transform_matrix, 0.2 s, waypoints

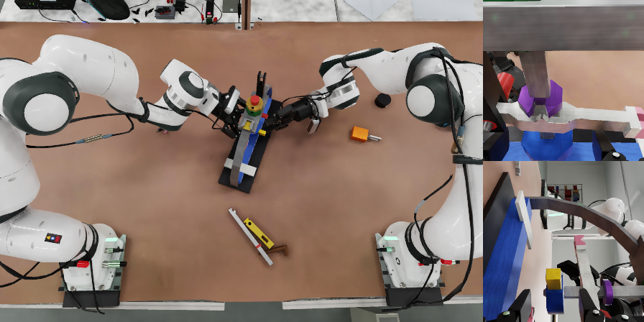R 410 -65 105, -46 89 0, -1 0 100, 50. L 397 -4 113, -28 -75 -60, -94 35 0, 82. Camera -88 36 1046, 36 0 -93, -1 -100 0
right matrix: -0.887 -0.006 -0.462 0.410 -0.462 -0.001 0.887 -0.065 -0.006 1.000 -0.002 0.105; gripper: 0.050
left matrix: -0.213 -0.936 -0.280 0.397 -0.563 0.352 -0.748 -0.004 0.799 -0.002 -0.602 0.113; gripper: 0.082

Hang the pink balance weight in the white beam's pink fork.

right matrix: -0.856 -0.118 -0.504 0.424 -0.507 -0.003 0.862 -0.118 -0.104 0.993 -0.057 0.134
left matrix: -0.216 -0.937 -0.275 0.405 -0.563 0.350 -0.749 0.015 0.798 -0.008 -0.603 0.123; gripper: 0.083
